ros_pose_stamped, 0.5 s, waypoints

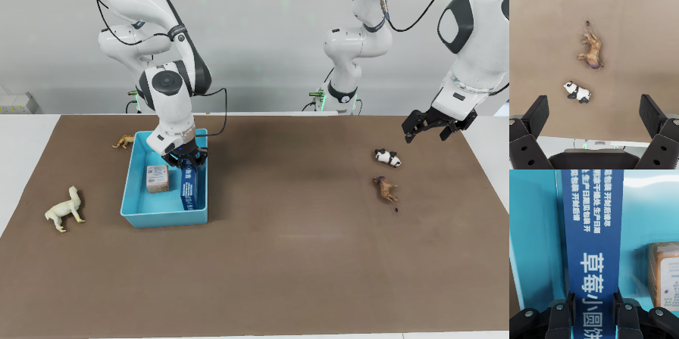R 469 -199 85, 0 0 -100, 5 -100 0, 34. L 541 439 302, -9 5 -99, 3 -100 -5, 88. Camera 1044 -27 873, -59 4 -81, 3 100 3
right_pose: {position: {x: 0.4688, y: -0.1988, z: 0.0849}, orientation: {x: 1.000, y: 0.025, z: 0.001, w: 0.001}}
right_gripper: {position: 0.0343}
left_pose: {position: {x: 0.5412, y: 0.4387, z: 0.3020}, orientation: {x: -0.999, y: -0.015, z: 0.046, w: 0.024}}
left_gripper: {position: 0.0876}

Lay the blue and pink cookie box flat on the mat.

right_pose: {position: {x: 0.4650, y: -0.1907, z: 0.1971}, orientation: {x: 0.999, y: 0.037, z: 0.017, w: 0.026}}
right_gripper: {position: 0.0001}
